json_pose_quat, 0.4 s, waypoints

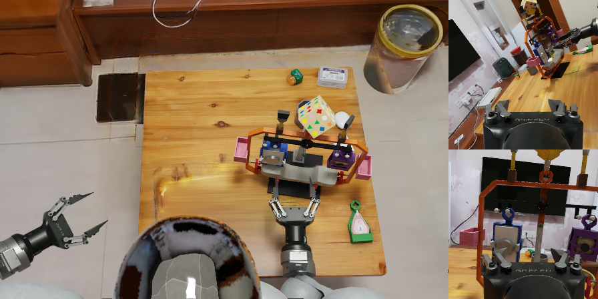R 406 -205 179, 100 -3 -2, -2 -100 9, 79. L 307 260 244, 60 -74 -31, -77 -43 -48, 72. Camera -64 -32 1318, 44 0 -90, 0 -100 0
{"right": {"position": [0.406, -0.205, 0.179], "rotation": [0.041, 0.714, 0.023, 0.698], "gripper": 0.079}, "left": {"position": [0.307, 0.260, 0.244], "rotation": [0.104, 0.615, -0.523, 0.580], "gripper": 0.072}}

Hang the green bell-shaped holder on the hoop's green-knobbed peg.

{"right": {"position": [0.390, -0.258, 0.170], "rotation": [0.006, 0.783, 0.120, 0.610], "gripper": 0.080}, "left": {"rotation": [0.104, 0.615, -0.524, 0.580], "gripper": 0.073}}
